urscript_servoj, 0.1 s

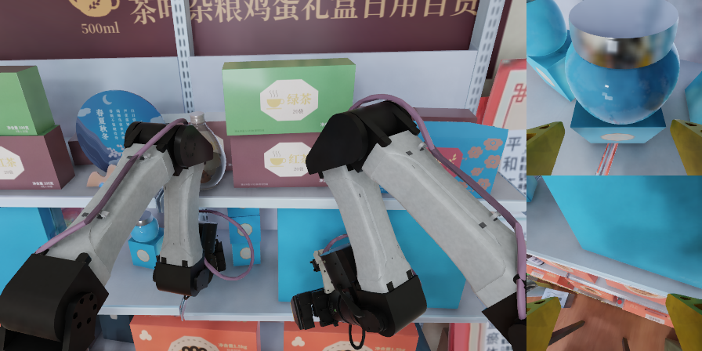R joints 36 156 33 79 12 11, 303 -69 -212, 69 26 -67, 35 -94 0, 94. L joints -12 165 57 74 -30 -18, 446 240 -226, 81 33 -48, 38 -92 0, 94. Camera -238 8 364, 88 6 -47, 5 -100 -3
servoj([0.6324, 2.7140, 0.5763, 1.3832, 0.2011, 0.1888]) # right
rq_move(0) # right
servoj([-0.2098, 2.8821, 0.9992, 1.2945, -0.5182, -0.3100]) # left
rq_move(0) # left

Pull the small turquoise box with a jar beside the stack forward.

servoj([-0.1890, 2.8770, 1.0303, 1.2605, -0.4860, -0.2928]) # left
